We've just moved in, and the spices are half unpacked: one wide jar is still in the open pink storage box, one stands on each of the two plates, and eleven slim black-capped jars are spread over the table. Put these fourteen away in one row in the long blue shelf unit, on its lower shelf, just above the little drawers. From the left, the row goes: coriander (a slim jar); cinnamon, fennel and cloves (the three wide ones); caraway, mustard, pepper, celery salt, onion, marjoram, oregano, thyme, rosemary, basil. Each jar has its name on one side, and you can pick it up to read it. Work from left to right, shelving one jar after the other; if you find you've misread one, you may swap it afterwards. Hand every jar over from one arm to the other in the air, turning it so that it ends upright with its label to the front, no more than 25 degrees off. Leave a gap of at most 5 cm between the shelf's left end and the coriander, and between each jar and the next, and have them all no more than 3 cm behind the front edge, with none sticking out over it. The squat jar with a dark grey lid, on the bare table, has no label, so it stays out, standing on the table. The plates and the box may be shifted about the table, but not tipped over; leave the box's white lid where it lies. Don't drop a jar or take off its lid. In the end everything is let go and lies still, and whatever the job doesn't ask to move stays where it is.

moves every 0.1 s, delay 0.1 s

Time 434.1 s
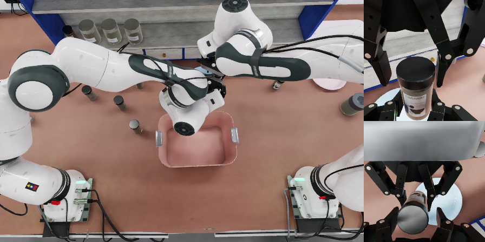C570 R534705380500600500410499544063e615596299 L535714382539545581590501457043e410621325

L495508503
L495507504
L496506504
L498504503
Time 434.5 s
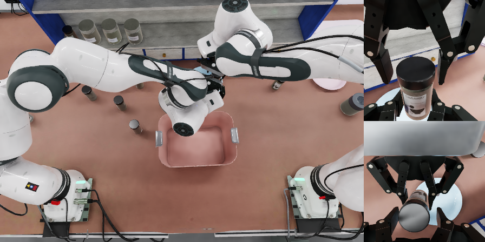C570 R534705380500600500410499544063e615596299 L534714383538545581590502457043e409620325

L500503501
R501492500 L501503500
R501484500 L502503499
R501477500 L502503499
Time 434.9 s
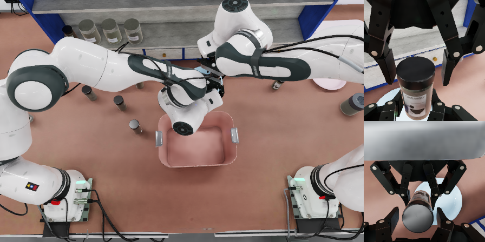C570 R533704380499600500410499544063e615596299 L534715383538545581591501457043e409621325

R501471499 L502503499
R507477499499500499509 L495502504499498500490
R513486499499500499509 L487500509499496500490
R520495500500499499509 L475499517499493500490
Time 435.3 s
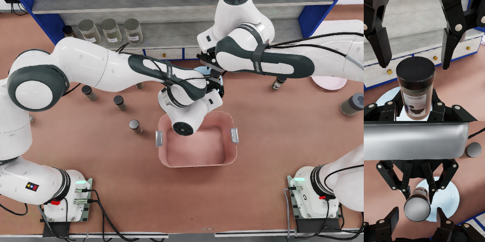C570 R534699381500600500411500545071e616596299 L533716384537545581591500459043e409621326

R525501500 L465498523499491500490
R523502498 L467497519500492500490
R526503497500497501500 L464494519500492500490
R529503498500496501500 L461491519501491500490
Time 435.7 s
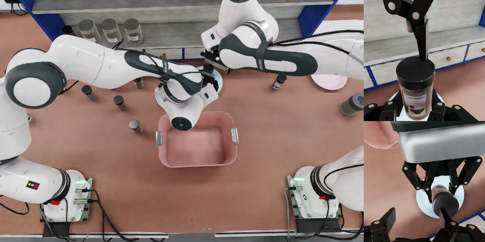C570 R539700383501600500411501546072e617595299 L524718391530547583594499467043e406620327

R531504498500496501500 L457488520501490500490
R534505498500496502500 L454487522502490500490
R534505498501496502500 L453487523502489500490
R534505498501496502500 L453488523502489501490
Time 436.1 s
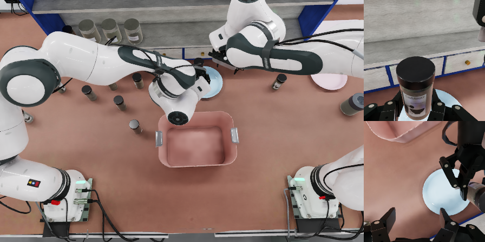C570 R547703385502600499411502545072e619594298 L513717398521547586597499477043e402619327

R535506497501496502500 L453488523502489501490
R535506497501495502500 L453489524502489501490
R535506497501495502500 L453489524502490500490
R535505498500495502500 L453489524502490500490
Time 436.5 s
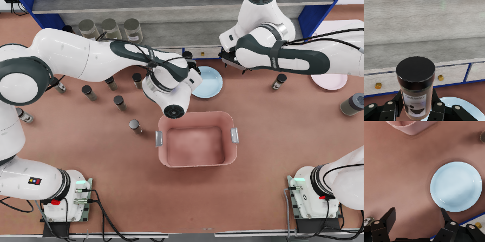C570 R556706386502600500410502544072e622593297 L500717406510547588599499489043e399616327

R535505498500496502500 L452489524502489501490
R534505498501496502500 L453488524502489501490
R533506498501496502500 L454488524502489501490
R533506497501496502500 L454488524502489500490
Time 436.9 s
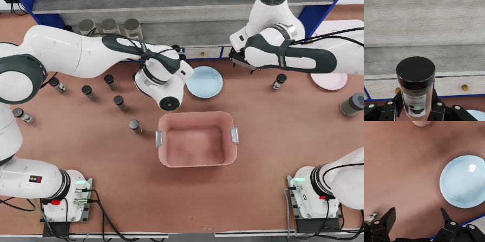C570 R565709388502600499410502543072e625593296 L487717414500547588600500500043e395615326

R533505497501496502500 L454488524501489500490
R535505497501496502500 L455489525501490500490e494487488
R536506498501496502500 L457489527502490501490e495489490
R533505497501496502500 L463488525502492500490
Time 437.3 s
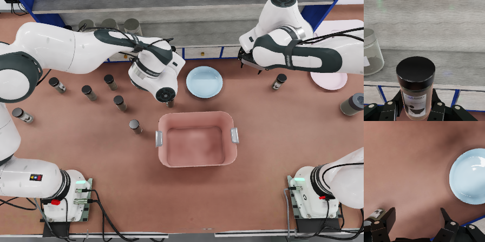C570 R573711390502600499409502542072e627592296 L476717421491547588599500510043e393614326

R537506498501495502500 L470489530501494500490
R540507498501495502500 L474490536501495500490
R531504497501496502500 L483491529501497499490
R534505497501496502500 L490494531
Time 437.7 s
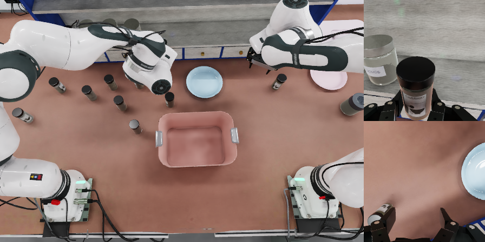C570 R585715392502600499409502541072e629592296 L464715430483545588598500519043e391614327

R536506498501496502500 L496498533
R541509499501495502500 L498500538
R544511500501495502500 L499503542
R544512499501496502500 L502507537499503501490
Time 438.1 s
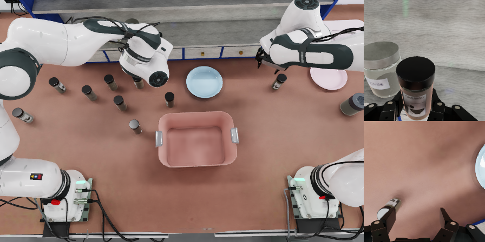C570 R595718394502600499408502539072e631592296 L460715437481545587598499522043e390615328

R542514499501496502500 L505509531499504502490
R539516500501496502500 L508510522500504502490
R537518500501496502500 L510508516501505502490
R532521501501496501500 L510505512501505502490
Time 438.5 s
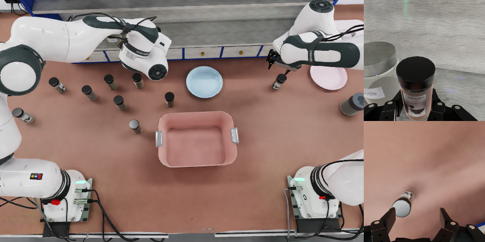C570 R608722395502600499407502537072e632592297 L459719442480547586597499523043e389619332

R527523501501496501500 L509502511501505502490
R519521501500497502500 L509499510502505502490
R513520500500497502500 L508498511502505502490
R509518500500498502500 L508498510502504502490
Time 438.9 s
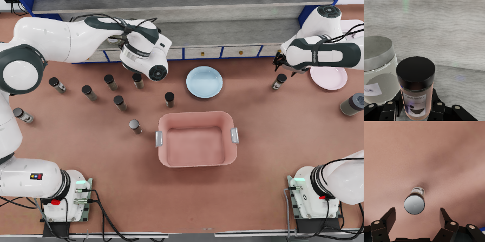C570 R616728396503600500407503536072e633593300 L459721442481547586597499522043e389620333

R506517500500498503500 L508498510502504501490
R504515499500498503500 L509498510502504501490
R502514499500499503500 L509499510502504501490
R501513499500499504500 L509500510502504501490
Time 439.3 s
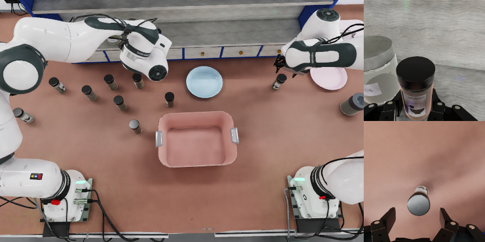C570 R618731397504600500406504535072e632594302 L459721442481547586597499522043e389620333

R499513498500499504500 L509501510502504501490
R500513498500499504500 L508502510502504501490
R499511498501499503500 L508502510502504501490
R499508498501500503500 L508502510502504501490
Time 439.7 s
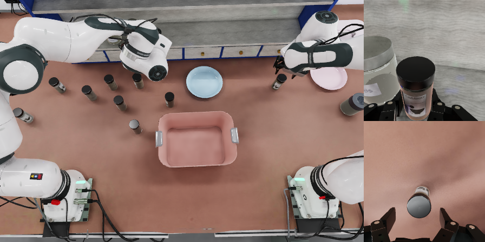C570 R618734397503600500406503534072e631594304 L459721442481547586598499522043e389620333

R499506498500500503500 L508502510502504501490
R498504497500500504500 L508502509501504501490
R498503497500500504500 L508502509501503501490
R498503497500499504500 L508502508501503501490
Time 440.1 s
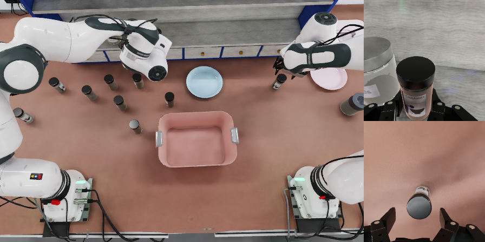C570 R618735397503600500406503535072e630595304 L459721443482546587598500521043e390621333

R499503498 L507502506
R500502498 L505502503
L503502500
L501502499
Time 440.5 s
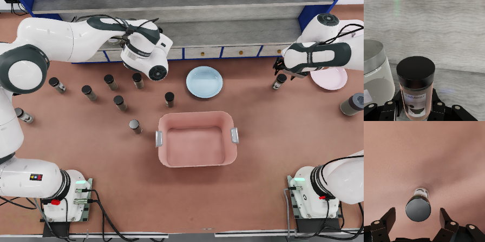C570 R618736396500600500406500534072e631595305 L461721445483545588598500519043e391622334

L501502498
L501502498
L500502498
R500505500 L500502498499500500520
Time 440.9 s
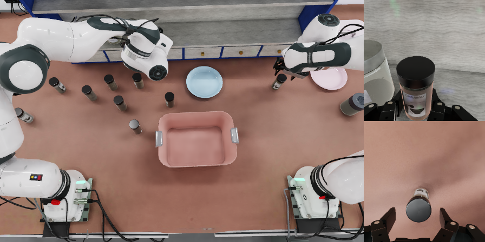C570 R618736396500600500406500534072e630595305 L461721445483545588598500519043e391622334

R499511500 L500502498499500500520
R500515500 L499501498499500499520
R500518501 L496498498500500500513
R499516501 L494492498
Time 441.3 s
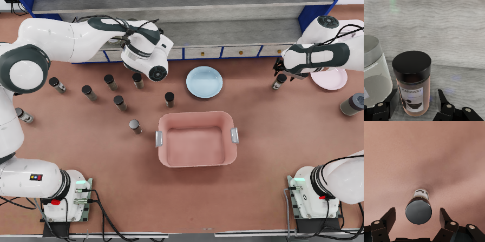C570 R618738396500600500406500534072e630595306 L462723444484547587598500518063e391622334

R498513501 L493487496
R497508501 L493484492
R497504501 L493482488
R497501502 L494480484
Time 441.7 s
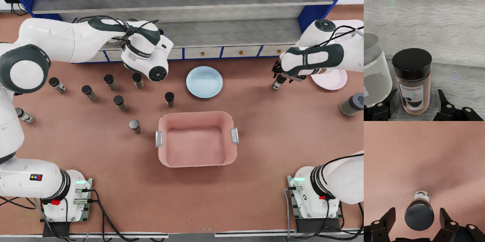C570 R618742396500600500406500534072e629596308 L462723444484547587598500518063e391622334

R497500502 L493478480
R498500502 L492477477
R499500502 L491477475
R500500502e506500502 L489478472501497500500
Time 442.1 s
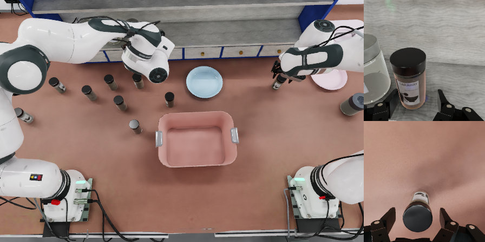C570 R618742396500600500406500533072e629596308 L464721441486546588599501515063e391621333

R500500502e506500502 L488479471501496499500
R502500502500501499460 L488479469501495499500
R504499502500501498460 L487479467502495499500
R503499502500500498460 L493478461502497500500
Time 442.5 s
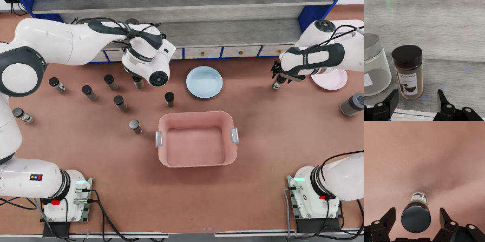C570 R617742396498600500406499534056e630596309 L466720435487548587599500514063e391618330

R501500501500500498460 L499477455503498500500
R501500500500500498460 L497479462503498500500
R500495499500501498460 L503480464503499500509
R500489500500501499460 L509482465503501500509
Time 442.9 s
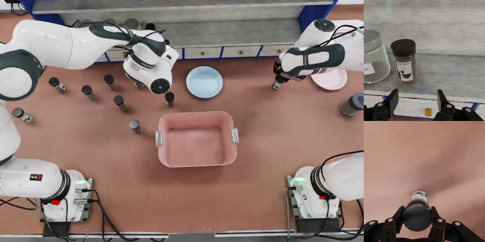C570 R618742397500600500406500534046e630596309 L471718426491548587599500510064e392615327

R499485499 L513483466503502500508
R499475498 L518484464503503500500
R498465496 L521484464503504500500
R498458494500501501490 L521484466504504500500
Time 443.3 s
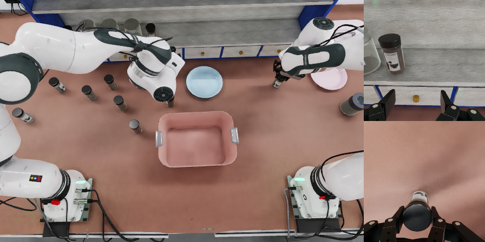C570 R618739398502600500406501534046e630596307 L481718417497549587600500503072e394613325

R494450492 L522484467504504500500
R490446489500502501490 L523484468504505500500
R487446488 L522484470504505500500
R477449486500502501490 L523485470504506500500
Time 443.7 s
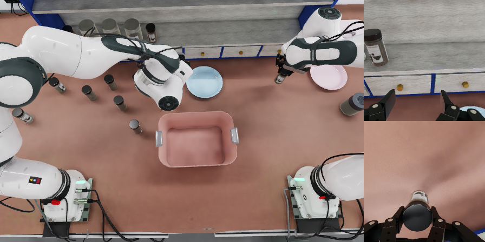C570 R616726398502600500407502536046e633593301 L492717408504549587600499495072e398613324

R470453485500502501490 L525486470505507500500
R466459484 L525487472505507501500
R460466483500502501490 L528488472504507501500
R457472483 L529489472504508501500
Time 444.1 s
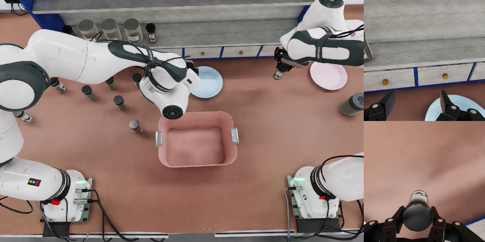C570 R607715396501600500408501538046e634591294 L502716400512548587599499487072e401613322

R457476483500502501490 L530490474504508501500
R455481482 L532491474503508500500
R454484482499501501490 L534492475503508500500
R455486482499501501490 L535492477503508500500e513504496
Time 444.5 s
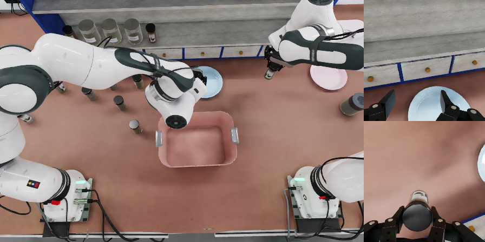C570 R596711393501600501408501540046e633591291 L511715392519548586598499479072e404613321

R454487483 L537492477503508500500e514505497
R453488483499502501490 L538492477502508500500
R453489484 L538493478502508500500
R452491484499502501490 L538493479502508500500
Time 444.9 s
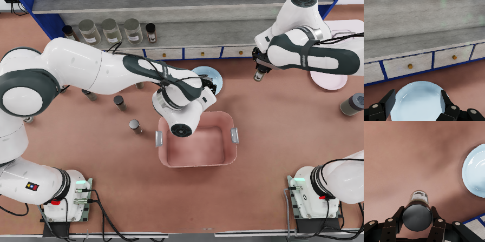C570 R581708388501600501409500542046e631591290 L524715382527547584595500469072e408616321

R451492486 L539493479502509499500
R454494487498502501490 L537493480502508499500
R457496489 L533493482502507499500
R462497491 L529493485502506499500
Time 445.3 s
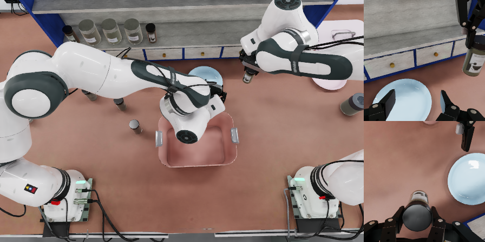C570 R568706385501600502410500544046e629591291 L535715375535547581592500461072e412618321

R468498492 L525493487502505499500
R473498493498501500490 L520492490502504499500
R480498494 L514492495502503500500
R483498494 L512491496502503500500
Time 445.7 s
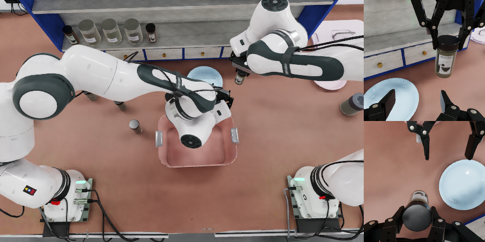C570 R561706383501600502410500545046e627592292 L541715371538547580590500457072e415620321

R485497495 L511491497502502499500
R486497495 L511491497502502499500
R486497494 L511491496
R485498494 L511491496502502499500
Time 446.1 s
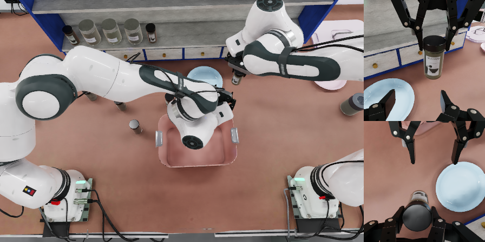C570 R558705383501600501411500545046e625592293 L544715369540547579589500455072e416621321

R485498494 L511491496
R487498495 L509491498
R490498495 L506491499
R493498496 L504490501
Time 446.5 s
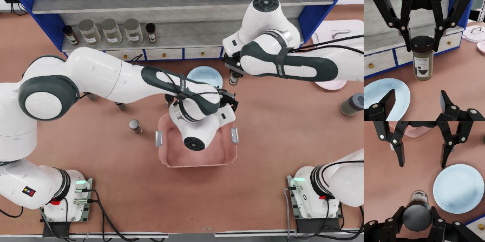C570 R555705382500600501411500545046e625592294 L546716367541547578588500453072e417622321

R495499496 L503490502
R496499496 L502490502
R496499496 L502490502
R496499497 L501492501
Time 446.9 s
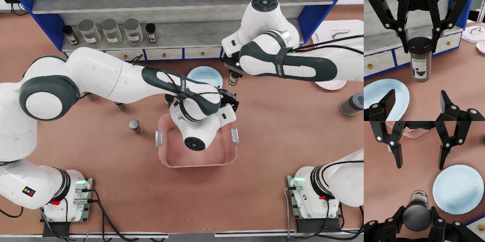C570 R554705381501600501411500545046e624592294 L546715368542547578588500453072e417622321

R497499498 L500493501
L499496501
L497497502
L497498502
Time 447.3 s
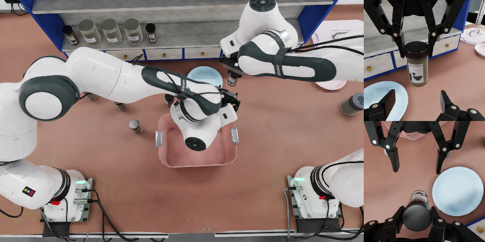C570 R554705381501600500410501545046e624592294 L547713368542546579588500453072e417622321

L497499501
L498499500
L498500500
L498500500
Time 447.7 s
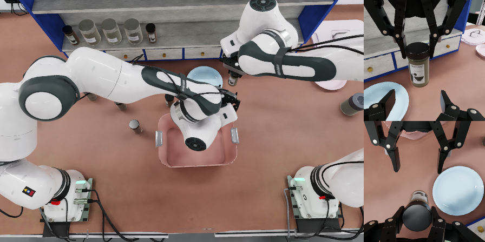C570 R554705381501600500411501545046e624592294 L547713368541545579589500454072e417622321

L498500500
L498500500
L498500500
L498500499
L498501499
L498501498
L499501498
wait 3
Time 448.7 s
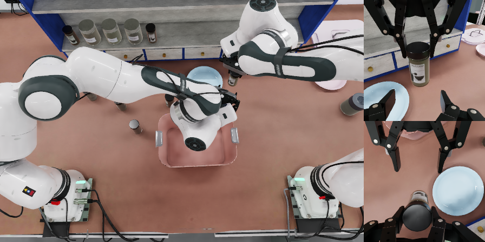C570 R554705381501600500411501545046e624592294 L547713368541545579588500453072e417622321

hold
L503500508
L506501514
L511502522
L516504528
L521507530
L523511529
